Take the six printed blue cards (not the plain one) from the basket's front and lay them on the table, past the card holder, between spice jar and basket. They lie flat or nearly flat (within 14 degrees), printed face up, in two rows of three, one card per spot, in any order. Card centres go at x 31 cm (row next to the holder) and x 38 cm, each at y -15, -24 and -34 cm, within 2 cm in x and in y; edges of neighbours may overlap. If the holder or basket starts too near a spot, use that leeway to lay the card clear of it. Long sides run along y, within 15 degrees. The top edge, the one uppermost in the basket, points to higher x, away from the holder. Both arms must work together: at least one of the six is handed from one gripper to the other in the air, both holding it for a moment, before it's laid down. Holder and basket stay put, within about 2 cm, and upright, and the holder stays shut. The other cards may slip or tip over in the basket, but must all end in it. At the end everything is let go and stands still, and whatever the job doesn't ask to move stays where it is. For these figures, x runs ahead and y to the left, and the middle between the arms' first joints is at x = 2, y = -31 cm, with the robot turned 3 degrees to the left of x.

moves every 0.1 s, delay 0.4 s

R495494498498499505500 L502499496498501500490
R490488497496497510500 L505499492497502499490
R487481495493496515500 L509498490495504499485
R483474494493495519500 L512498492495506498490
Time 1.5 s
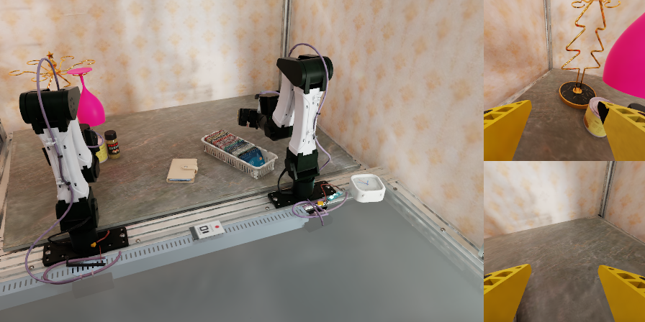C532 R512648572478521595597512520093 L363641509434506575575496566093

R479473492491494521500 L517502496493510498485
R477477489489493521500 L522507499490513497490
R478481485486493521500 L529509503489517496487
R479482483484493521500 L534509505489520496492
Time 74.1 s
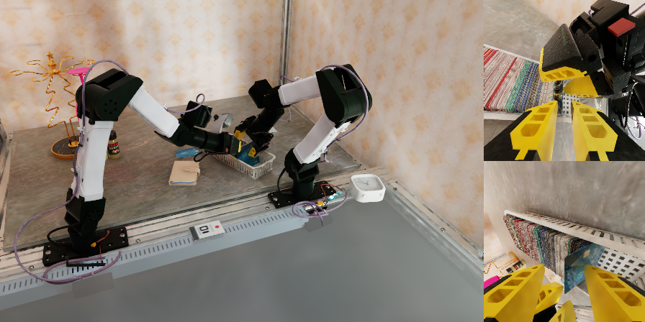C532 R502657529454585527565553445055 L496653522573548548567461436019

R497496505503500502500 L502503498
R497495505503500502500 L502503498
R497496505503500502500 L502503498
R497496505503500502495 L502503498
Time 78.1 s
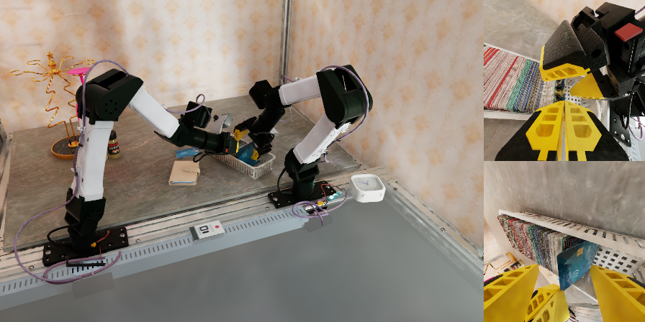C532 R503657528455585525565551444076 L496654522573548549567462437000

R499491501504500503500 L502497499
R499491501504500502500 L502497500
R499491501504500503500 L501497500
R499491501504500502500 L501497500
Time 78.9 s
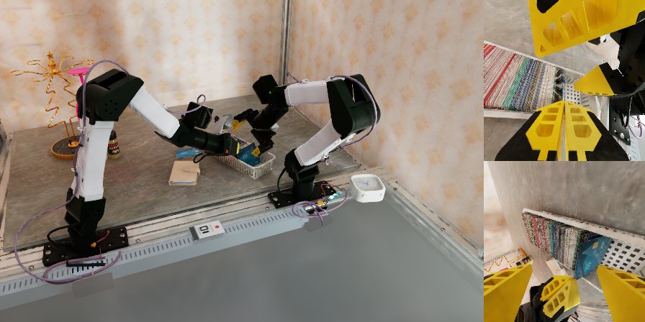C532 R502651528449580533562560450090 L496654521573549548567462437000

L501497501
L501497500
L501497500
L500497501
L500497501
L501497501
R499498501 L501497500
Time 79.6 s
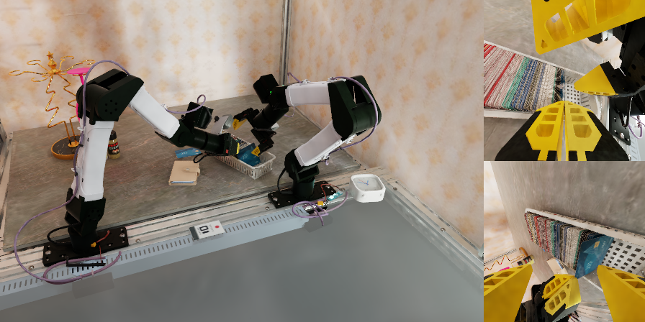C532 R502650528449579533562561450090 L496654521573549548567462437000

R499499501 L501497500
R499499501 L500497501
R499499501 L500497501
R499499501 L501497501
R499498501 L498488503
R499498501 L494480505500500500500
L493468507
R500498501 L492457509502501498500
R500499501 L490450509504501497500
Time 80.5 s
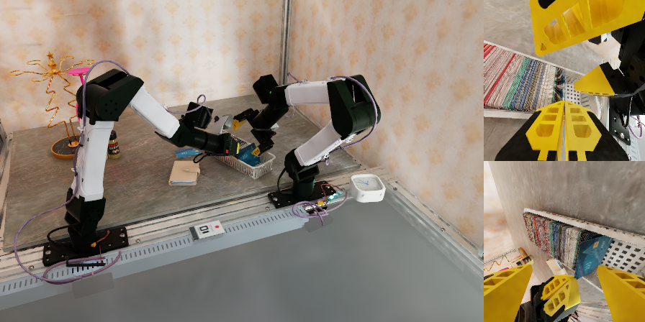C532 R502651528449580533562560449090 L496654521573549548567462437000

L489447509505501496500
R499490501 L492457506505501497500
R499482501 L496468502505502498500
R500477502502498499494 L492478492504503499500
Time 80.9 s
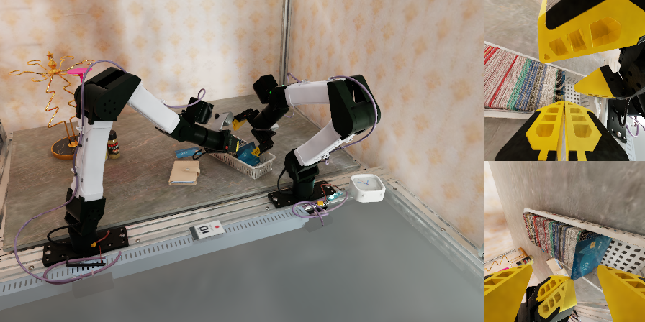C532 R502651528449580533562560449090 L495652523572552546568461438000

R503478500503496498494 L487481486503503499500
R505485498505491494484 L480479479504503498500
R507489497507487492488 L473481474504503498500
R507489498508484491482 L467483472506507499500
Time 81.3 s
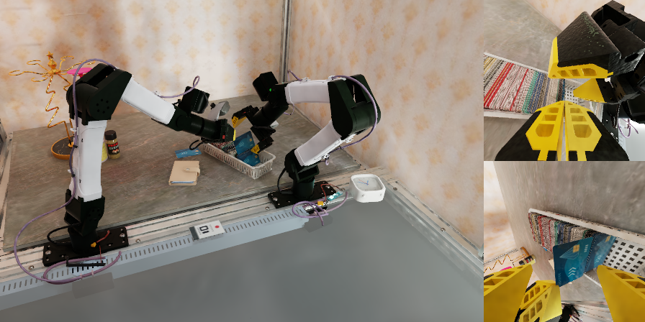C532 R502647529448578534561562451089 L493645525572551548569460439000

R507489498509484491487 L463482473509511500500
R506494497506487493493 L471483479509512500500
R504499496514476488495 L469484481510515501500
R504502496521465483500 L467486481511518502500
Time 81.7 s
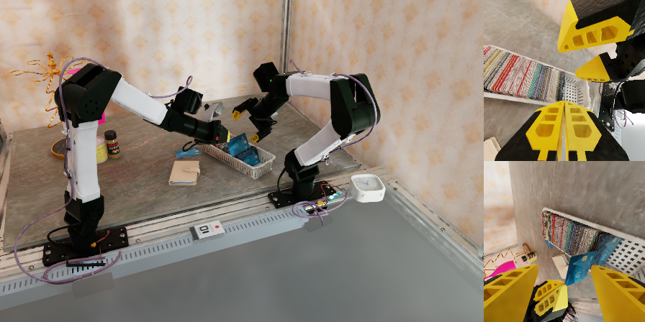C532 R502641531448577536567563460071 L487644519571552547569460439000

R503502496520467484500 L470489481510516502500
R502501497525461482500 L468487484511518503500
R502500497530456479500 L468485486513522504500
R502500498524464483500 L474488488510518503500
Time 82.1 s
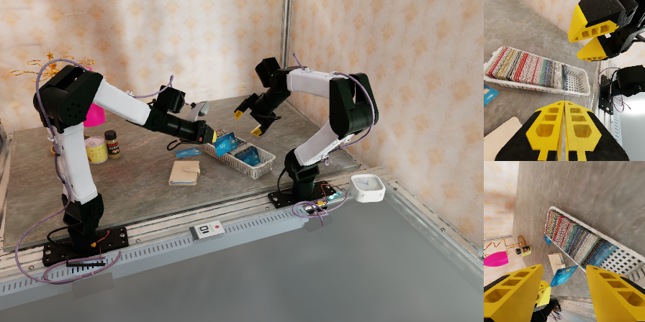C532 R503638531448577536577561480058 L477641515574550545565465432000

R502500498527460482492 L475486493511519503500
R502500498531455480492 L478481498513522502500
R501500498536448476491 L476481504514523502500
R501500498538445475495 L474490506513523503500
